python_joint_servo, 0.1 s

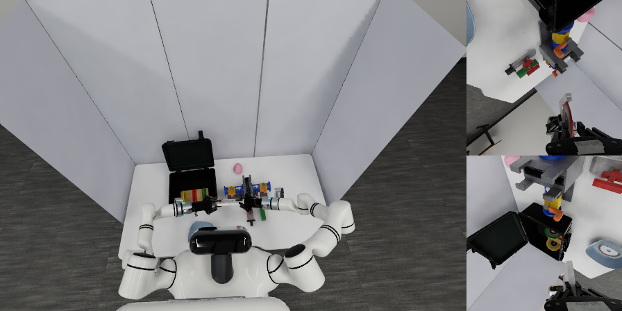R joints 36 72 -161 -73 11 -39 185, 357 -68 247, 27 87 -41, -82 -2 -58, 10. L joints -22 -112 82 59 81 79 -221, 349 31 256, 21 -95 -25, 81 3 58, 21. Camera -125 -44 1376, 56 -1 -83, -4 -100 -2
right.servo_j([0.627, 1.248, -2.817, -1.278, 0.198, -0.688, 3.234])
right.gripper.move(0.010)
left.servo_j([-0.378, -1.959, 1.439, 1.023, 1.414, 1.384, -3.863])
left.gripper.move(0.021)

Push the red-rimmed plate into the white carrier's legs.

right.gripper.move(0.000)
left.servo_j([-0.374, -1.915, 1.480, 1.003, 1.354, 1.374, -3.844])
left.gripper.move(0.022)
